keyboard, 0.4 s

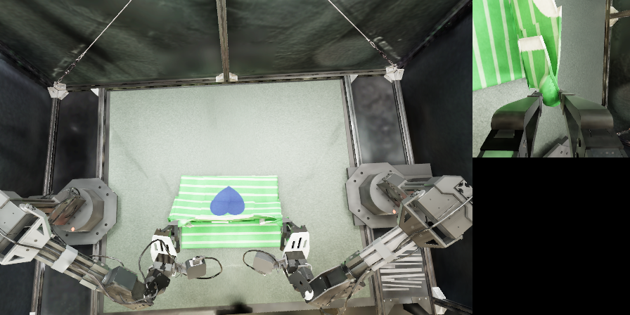R 136 860 1, -18 68 71, 5 -72 70, 16. L -168 864 -4, 20 69 70, 2 -72 70, 10. Camera 996, 0 98 21, 100 0 0

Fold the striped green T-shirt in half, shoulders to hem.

R> d1 f47 s43 i2 x16 L> a1 f47 s45 i2 x10
